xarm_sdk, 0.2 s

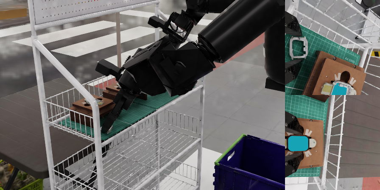R 629 -254 107, 45 3 -89, 8 -100 1, 42. L 538 202 49, 47 18 -87, 36 -93 0, 50. Camera -200 1057 624, 53 -76 -38, -82 -57 0
right.set_servo_cartesian([629.2, -253.5, 107.0, 179.2, -26.8, 5.1])
right.set_gripper_position(362)
left.set_servo_cartesian([538.3, 202.3, 48.7, 180.0, -29.9, 21.1])
left.set_gripper_position(436)

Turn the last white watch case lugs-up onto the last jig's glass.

right.set_servo_cartesian([630.1, -251.8, 108.7, 179.3, -26.9, 5.1])
right.set_gripper_position(382)
left.set_servo_cartesian([533.6, 191.3, 67.1, 174.2, -25.3, 23.9])
left.set_gripper_position(310)
